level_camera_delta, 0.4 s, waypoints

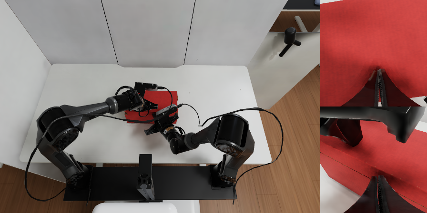R -15 815 391, -45 46 77, 86 0 50, 0. L -79 796 433, 6 92 38, 99 -1 -14, 0. Camera 933, 1 88 48, 100 -1 0

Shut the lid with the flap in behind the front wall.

R503504502498504500500 L502502498498500500500
